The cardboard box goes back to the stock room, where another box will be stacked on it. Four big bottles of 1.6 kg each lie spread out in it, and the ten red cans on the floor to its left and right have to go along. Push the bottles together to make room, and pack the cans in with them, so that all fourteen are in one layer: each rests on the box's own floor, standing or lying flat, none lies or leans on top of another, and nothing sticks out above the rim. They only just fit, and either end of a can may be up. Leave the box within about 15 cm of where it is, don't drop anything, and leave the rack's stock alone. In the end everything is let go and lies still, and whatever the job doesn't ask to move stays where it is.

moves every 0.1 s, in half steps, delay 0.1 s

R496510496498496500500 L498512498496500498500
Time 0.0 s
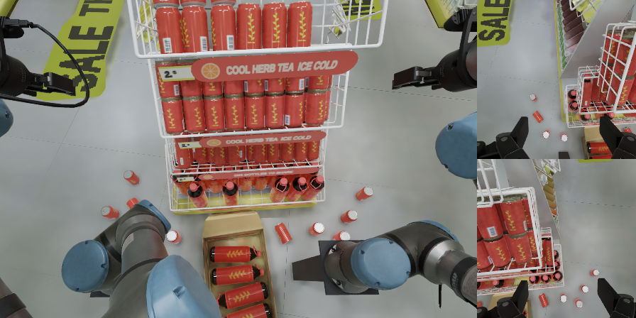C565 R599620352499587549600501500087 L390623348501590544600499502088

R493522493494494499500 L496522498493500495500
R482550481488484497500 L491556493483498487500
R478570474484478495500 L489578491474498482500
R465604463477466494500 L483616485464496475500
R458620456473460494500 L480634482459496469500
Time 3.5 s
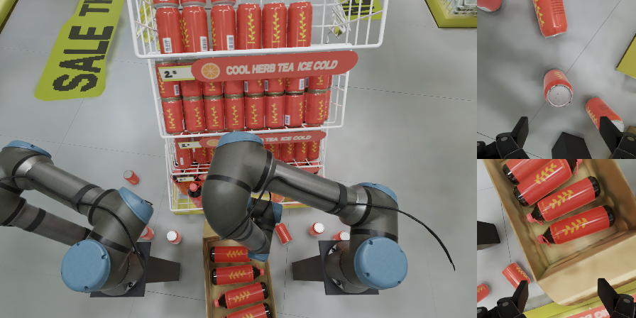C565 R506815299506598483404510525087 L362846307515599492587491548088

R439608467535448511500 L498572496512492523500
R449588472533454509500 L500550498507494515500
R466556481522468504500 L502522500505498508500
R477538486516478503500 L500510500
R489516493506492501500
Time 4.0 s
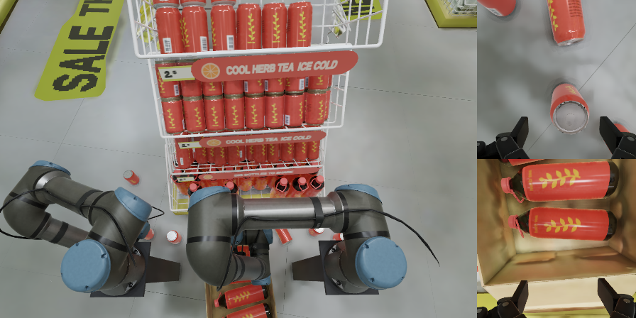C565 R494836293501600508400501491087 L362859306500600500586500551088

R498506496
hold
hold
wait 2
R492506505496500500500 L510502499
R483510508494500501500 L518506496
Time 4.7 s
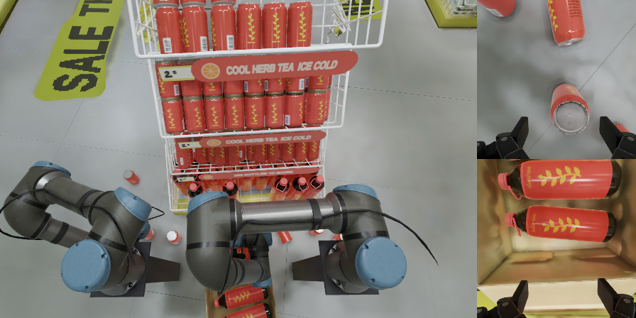C565 R493837292500600510401501488087 L362859306500600500586500551088

R475534510490500499500 L524526496
R475552508490502499500 L522546496
R483582508492502501500 L514560499
R490596505 L508560499
R498608502 L502546500
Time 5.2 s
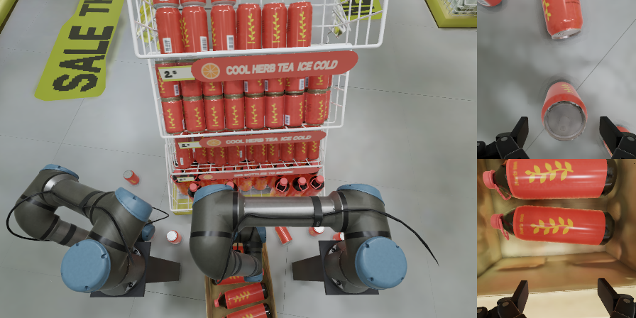C565 R488848294499600503401500489087 L365867306500600500586500551088

R498606500 L502532500
R502602500 L502514500500500500489
R502600500 L502506500500500500489
R502588500 L502500500500500500460
R502578500 L502500500500500500469
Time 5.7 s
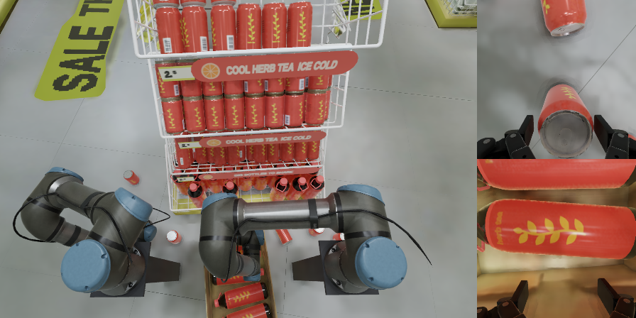C565 R488871294499600503401500489087 L365872306500600500586500551076

R502564498 L502500500500500500470
R502558498498500498500 L502500500500500500481
R503544490492500497500 L502488500500500500481
R502534482486498497500 L502476500500500500481
R504518476482500498500 L500448500
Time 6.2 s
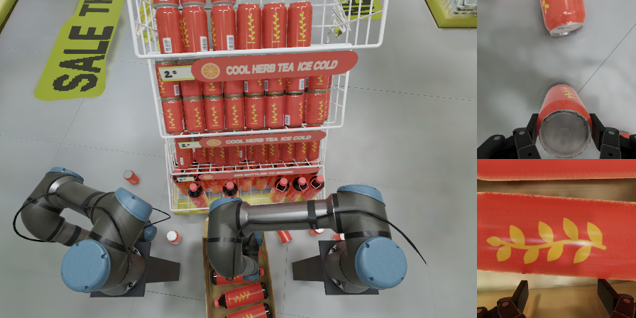C565 R488884293500600500401500489087 L366872306500600500586500551064

R504512474480500498500 L496428502
R505508471480500498500 L496432502
R503512470480500498500 L494452503
R503514472480500498500 L496478500
R503514472478500498500 L496490500
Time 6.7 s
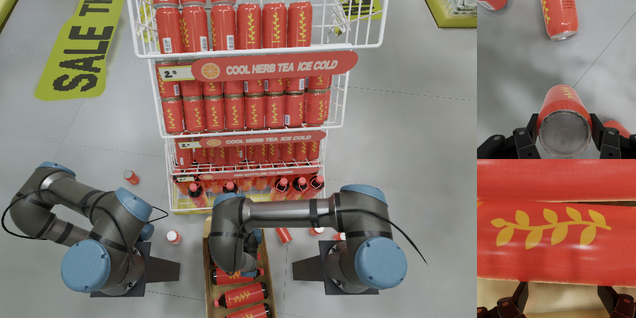C565 R489887287502599485401500489087 L366860306500600500586500551064

R503512472478498498500 L496498500
R505512471478500498500
R505510469482500498500
R505510469484500497500
R505506463492500499500
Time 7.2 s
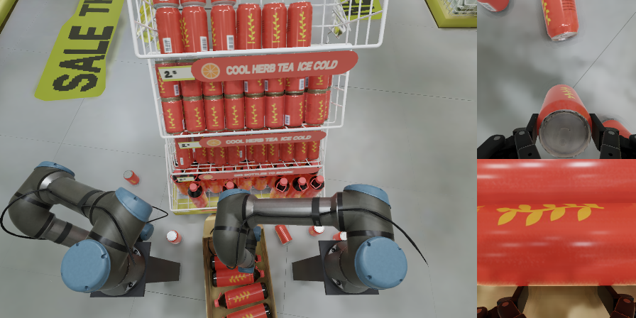C565 R490890281503595469401500489087 L366859306500600500586500551064

R505504463
R505500461
R505500461
R506500459
R506502459
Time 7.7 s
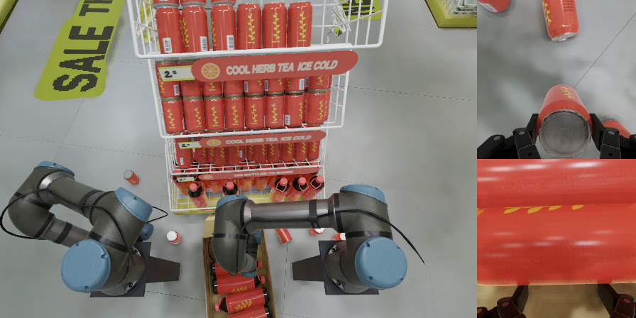C565 R490890273503594467401500489087 L365859306500600500586500551064

R508502459
R508500457
R508500457
R506500457
R505500463
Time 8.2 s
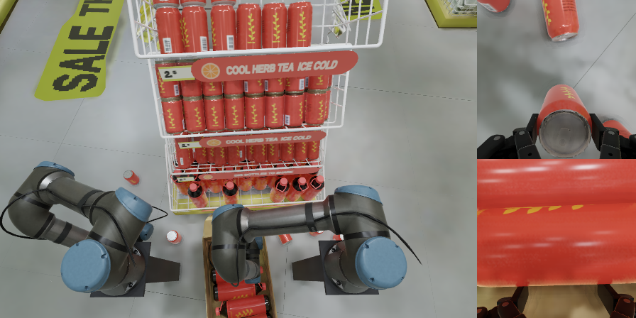C565 R491890265503594467401500489087 L365859306500600500586500551064

R505500469
R504500476
R506500475
R504500480
R505500484
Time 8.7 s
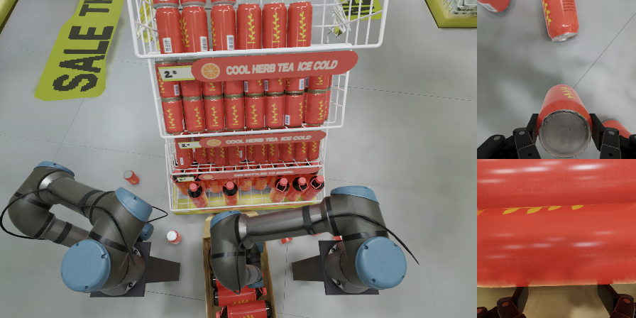C565 R492890259503594467401500489087 L365859306500600500586500551064

R503500490
R503500492
R502496502
R501492510
R500476518
R494462523
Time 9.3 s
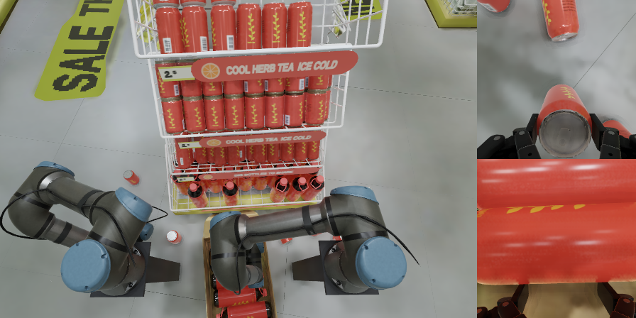C565 R493889259504594467401500489087 L365859306500600500586500551064

R494440527
R493430529
R493412531
R493404531502498500500
R495388535514498501500
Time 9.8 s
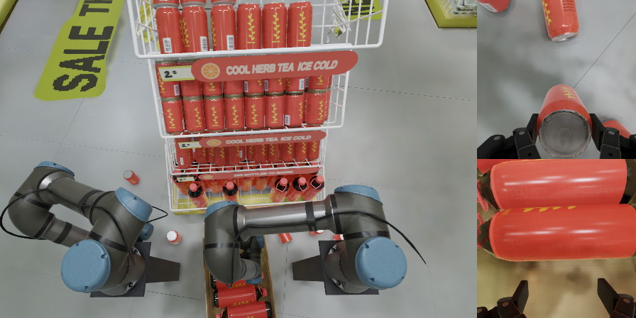C565 R492875266504594467401500489087 L365859306500600500586500551064

R497382536524500504500
R501374536533500505500
R501376534531500505500
R501392530526500504500
R498410526522500504500
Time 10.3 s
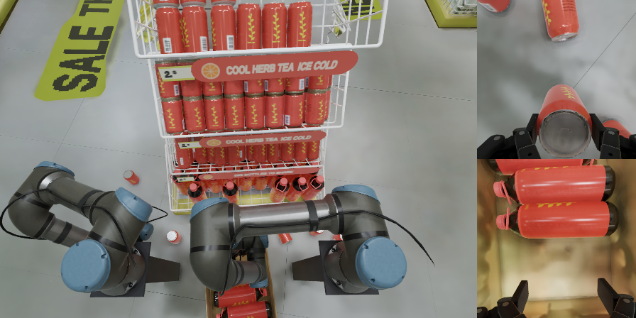C565 R493848274502599485401500489087 L365859306500600500586500551064

R497440516514500503500
R497460510510500501500
R496484502
R498492500
hold
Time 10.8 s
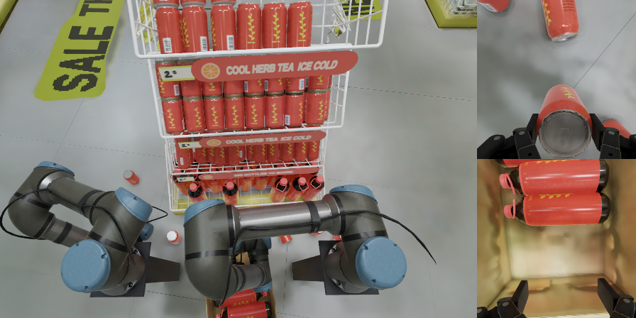C565 R493837277501600495401500489087 L365859306500600500586500551064

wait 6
R506500503500506500500 L508490501498502496490
R512502505498512500500 L514478503495506494490
R529504511496530498500 L530450503491514487490
R544506516494542497500 L543432504487520485490
R564508524493562493500 L563400506482530478490
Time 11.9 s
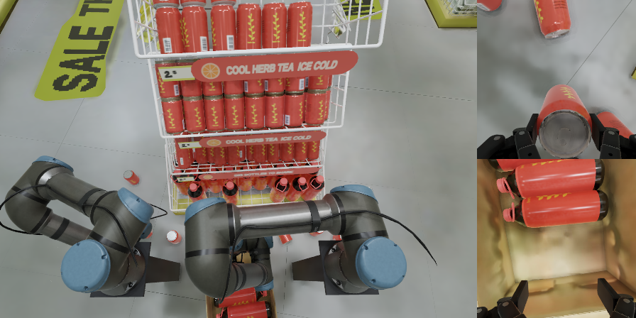C565 R495837278500600493400500500087 L369853306505600496588497547064

R575510527491572493500 L575382507480536476490
R587512530491584491500 L583364507482540474490
R589510532493586489500 L585362507482540478490
R593512532495588486500 L587362504484540479490
R593512532495588486500 L589362502484542481490
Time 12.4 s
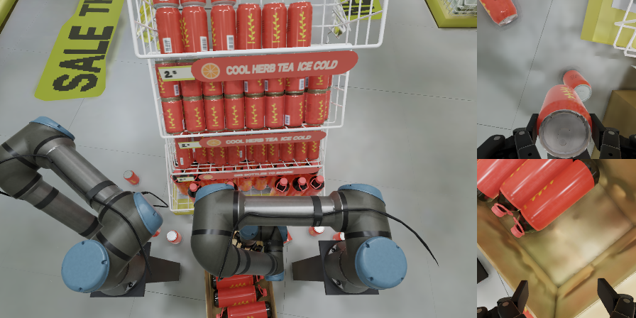C565 R512839284501599487418508557087 L386825307520596478597485521064

R595516532497588486500 L590364500488542483490
R597518534499588486500 L594364498491542485490
R597528534499582486500 L598368495493540487490
R597534532499578486500 L600372493495540490490
R587560530493554493500 L607380488499542494490
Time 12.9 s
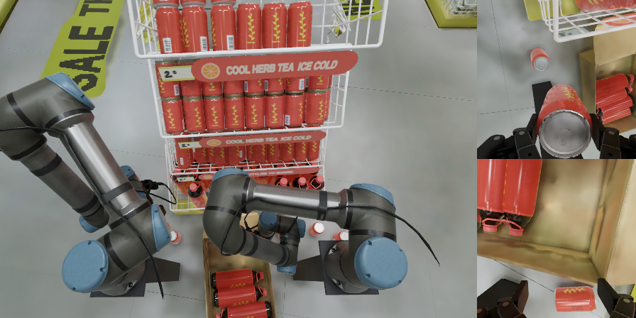C565 R533843292502599485473515595087 L408795307522590463596474491064

R581580529492532499500 L613386484504544496490
R563598527487494515500 L618408475506552499490
R552598521486472527500 L616430474510556503490
R544584518486454541500 L619470465510568505490
R548566518488454547500 L621498461512572505490
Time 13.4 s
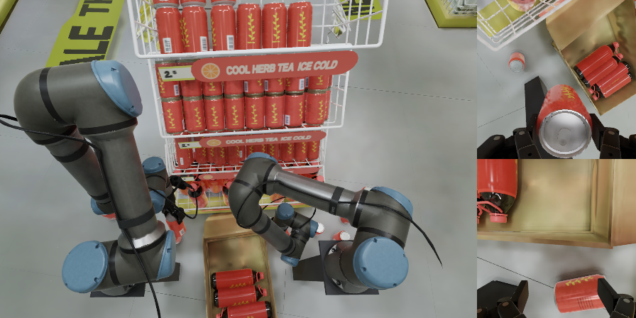C565 R548861298492597476478522595087 L433773302507592461585474454064

R562538521494462549500 L624536455512578505490
R578522523500470550500 L624556453514576503490
R609506524509492533500 L620584449516568499490
R627500527514508519500 L614600448518560494490
R647494527517526490500 L602618449517546488490
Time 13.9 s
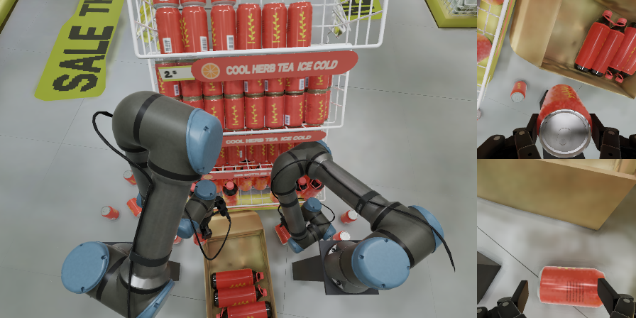C565 R566868304467590472452510587087 L461783292486596474546483413064

R653488529520528478500 L594626451515538483490
R649482531523526462500 L580634457514528479490
R645478531524520458500 L573636459518526478490
R621480527521512460500 L550622471519520482490
R603484525517508464500 L532606479519516484490
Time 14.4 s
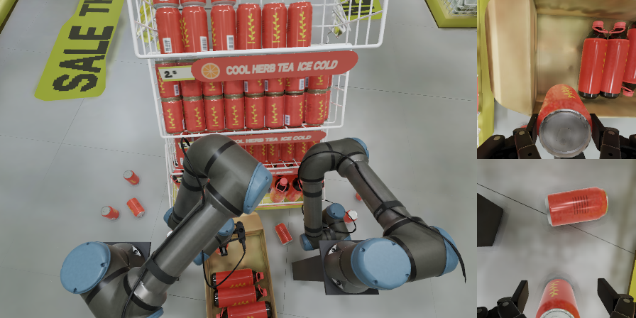C565 R599865310484598492470503595087 L481812283495599491518492402064

R566490516512504475500 L513574491515510491490
R545494510509502483500 L505552493512508495490
R518498502503500494500 L502522500506504499490
R510500497 L500510500
hold
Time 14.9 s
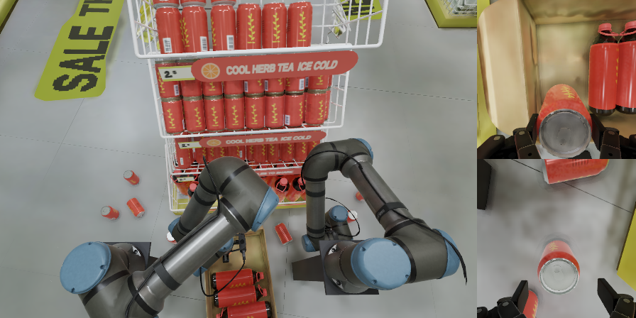C565 R611863314500600500472500596087 L484825281500600500511500401064

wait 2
R498508496 L506508499
R495516492 L510516497
R495536494 L510544497
R498550496 L504564498
R498548500 L500584498
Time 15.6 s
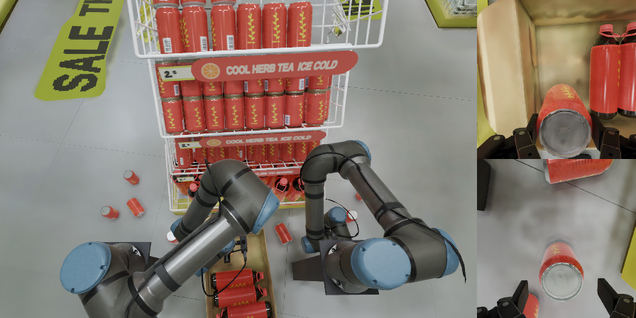C565 R611866313500600500473500596087 L485830281501600501511501401064

R500534498 L498586496
R500516500500500500488 L498590496
R500508498500500500488 L498588498
R500502500500500500460 L498590498
R500502500500500500469 L498590498
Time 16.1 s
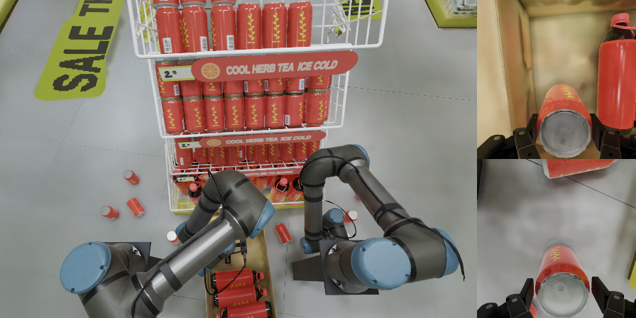C565 R611872313500600500473500596075 L486849281501600501511501401064

R500500500500500500471 L498580498
R500500500500500500481 L498568498
R500492500500500500480 L498556498
R500482500500500500480 L498554498
R500462502 L498538498
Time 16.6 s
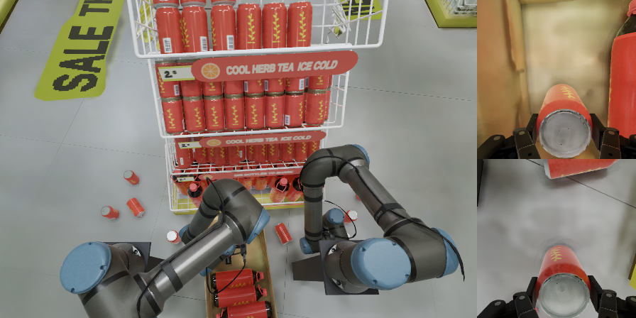C565 R611871312500600500472500596064 L486866281501600501511501401064

R498448504 L498528498
R498452504 L498512498
R498466502 L498506498
R500484502 L498502498500498500514
R500492502 L498502498500498500509
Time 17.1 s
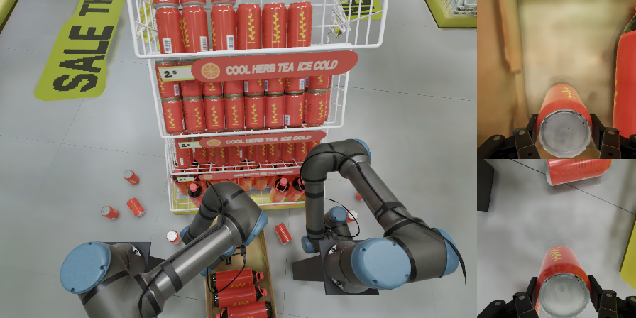C565 R611863312500600500473500596064 L486870281501600501511501401064

L498502498500498500509
hold
L498490498
L500480498
L500456500
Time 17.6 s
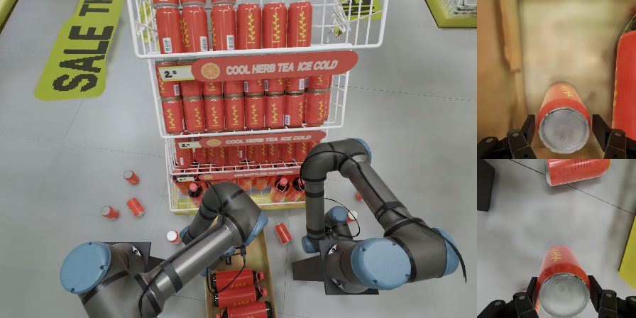C565 R611862313500600500472500596064 L485869280501600501512501401073

L502440502
L500418502
L502406502
L502406502
L502412502
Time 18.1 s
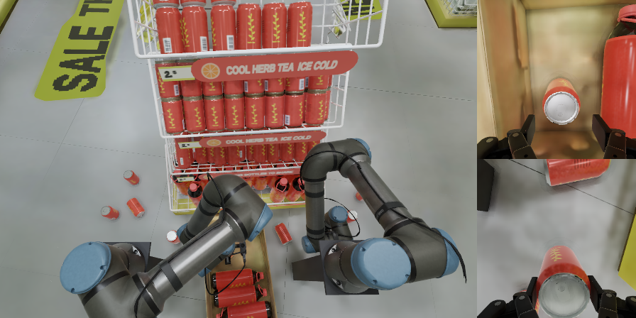C565 R611862313500600500472500596064 L485854280500600501512501401073

L502438502
L502458502
L502482502
L500492500
hold
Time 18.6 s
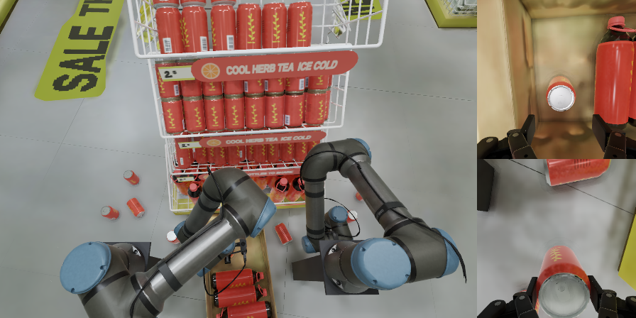C565 R611862313500600500472500596064 L485843281501600501512501401073

hold
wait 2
R492500501500504504490 L488500503500504502515
R484502501499508510490 L476500506503506506515
R460500502498520524490 L441500513507514513514
R444498505499528536490 L417502519512518521500
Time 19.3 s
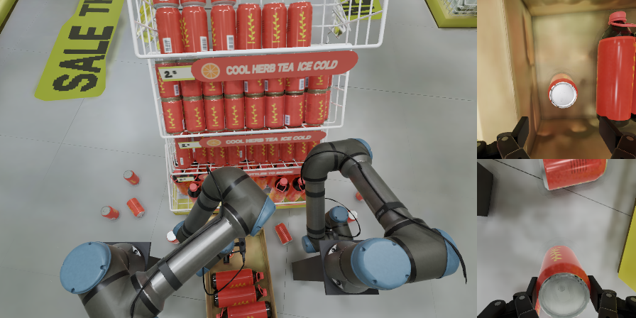C565 R609862313496600500476499597064 L483843281499600502509502400087

R414486504497540553490 L378504527515526533500
R398474503496544563490 L361506534516528541500
R373454493486540571490 L343520538514520547500
R362442484480532572490 L343532540512512547500
R364456460471508557490 L355560539506500540500
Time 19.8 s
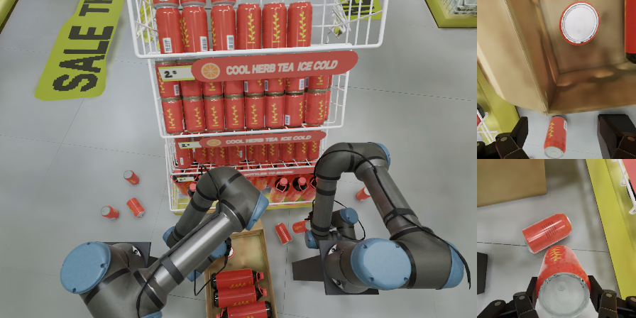C565 R587856312453588502506501600064 L454845289472595515490513401088

R373474449468492541490 L367580538497496534500
R397514427469462513490 L398588527480500522500
R413536421474448498490 L417580517465510513500
R441558419482432476490 L442564503449524496500
R455562424485432465490 L449556496441532487500
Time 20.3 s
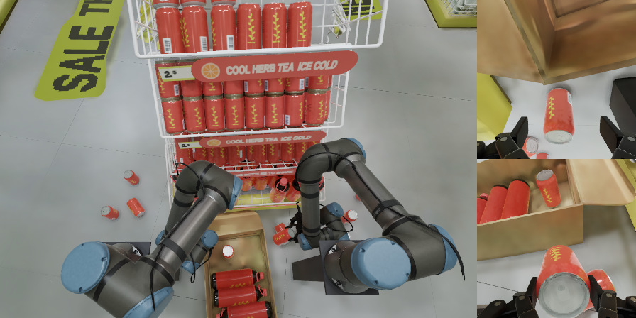C565 R562856299441575472485524596064 L429861295454589506484498401088

R470548434494436454490 L458542484436544476500
R473530450502444452490 L462534479435550470500
R483496465514454451490 L463516473442552459500
R488476477520460450490 L463502473446550455500
R491436491526474454490 L464470479453548444500
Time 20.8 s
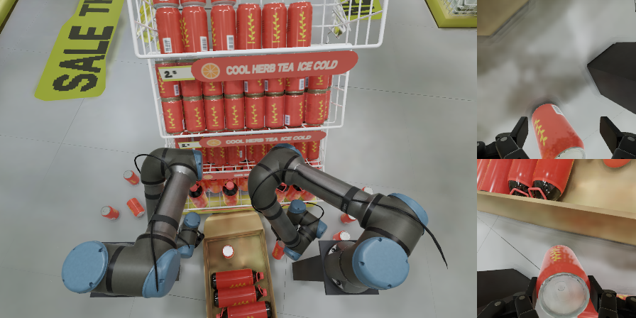C565 R556862287489588455456536582064 L419869291471592475446463424088

R492412499530482455490 L467450487458546439500
R484376503535498465490 L463436511477538440500
R472360504538506473490 L458442526493530444500
R446364501533518491490 L458466546510514455500
R425384497530520501490 L461488558521502462500
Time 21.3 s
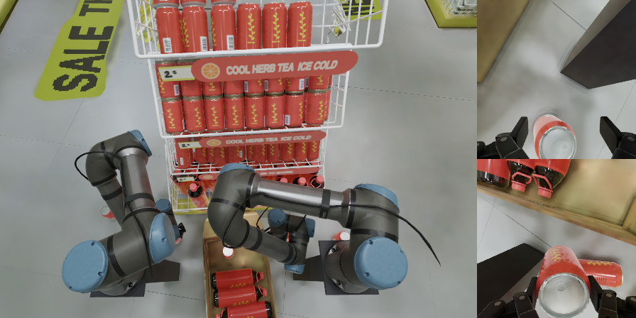C565 R552838287518596478460527588064 L411858292502592460413481453088

R397420493524526516490 L476508548520492476500
R383442492522528522490 L487510531515488485500
R389480492518530524490 L497510512506492495500
R409498492518530519490 L498504504
R445516495515524509490
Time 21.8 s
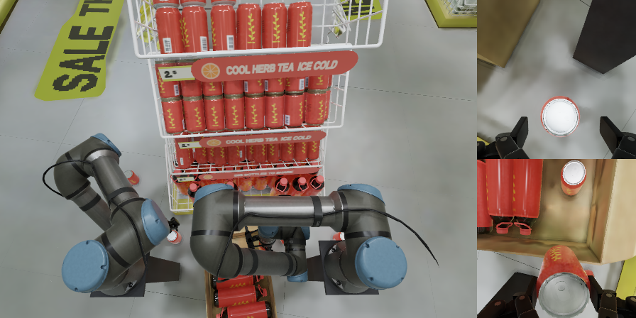C565 R529823285503600494478506597064 L406859299518594471414500449088

R474518498510518503490
R496514500506508499490
R500506500
hold
hold
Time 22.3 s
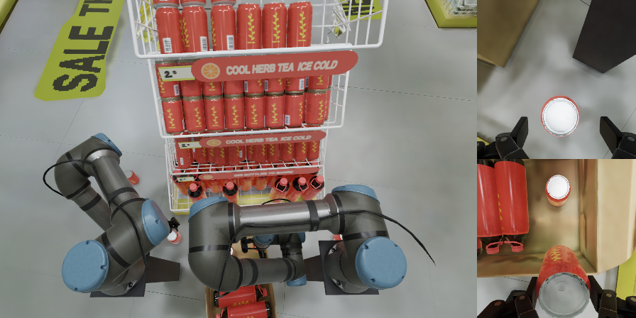C565 R524825285500600500488500599064 L406859299517594471414500449088

hold
R496510498 L504508498
R492518499 L506516495
R492544499 L508536495
R496564500 L506550497
R500584500 L506558499
R500588500 L504554500
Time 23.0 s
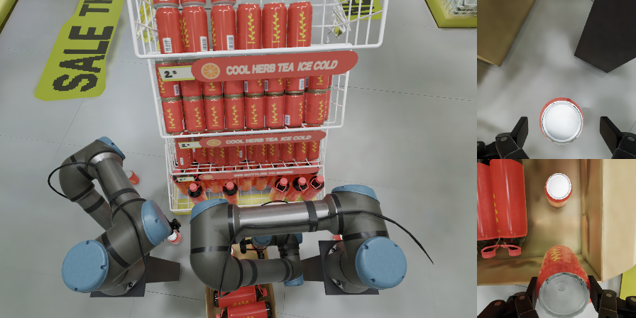C565 R522834285500600500488500599064 L407866299517594471414500449088

R502590500 L502540500
R502590500 L502528500
R502590500 L502514500500500498488
R502590500 L502506500500500498488
R504578500 L502500500500500500460
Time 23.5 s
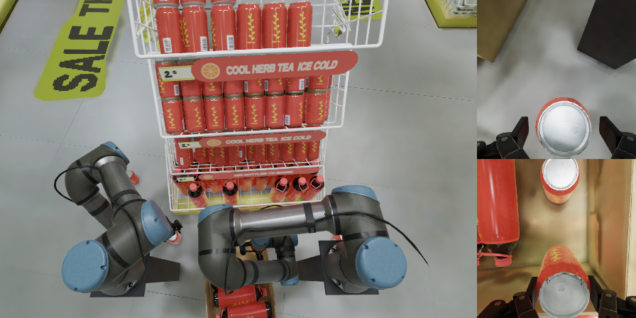C565 R522854285500600500488500599064 L408873299518594471414500449081

R508568501 L500500500500500500469
R510556501 L500500500500500500471
R510552501 L500500498498500500481
R508538501 L502488500498500500481
R504528500 L500476500500500500481
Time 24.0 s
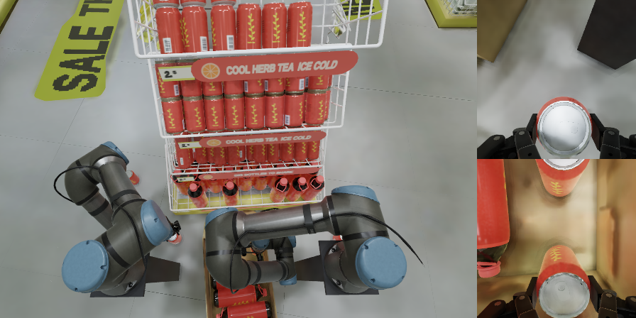C565 R524868285500600500488500599064 L408873299517594471414500449064

R502512500 L500448502
R502506500 L498428502
R502502500500500500514 L500432502
R502502500500500500508 L500452502
R500502500500500500508 L500480502
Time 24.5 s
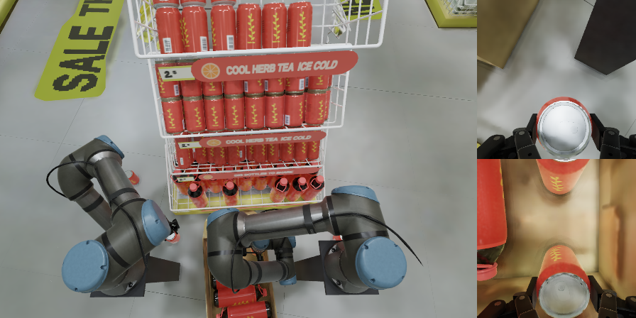C565 R524870285500600500488500599068 L408861298518594471414500449064

L498490502
R500492500
R500480500
R500456500
R498442500
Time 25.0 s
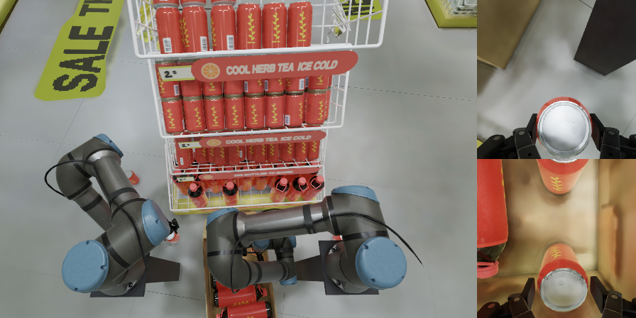C565 R524868285500600500488500599072 L408859299518594471414500449064

R498420500
R498408500
R498406500
R498414500
R498440500
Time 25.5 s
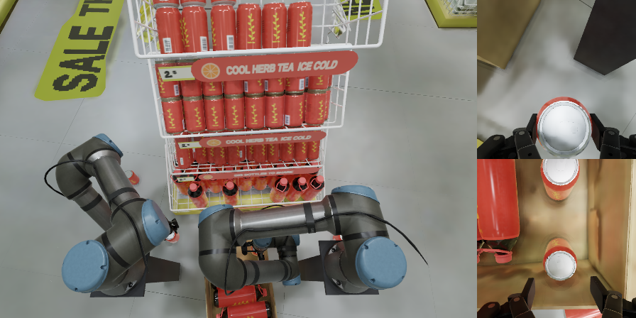C565 R524849285500600500488500599072 L407859299518594471414500449064

R498460500
R498484500
R498492500
hold
hold
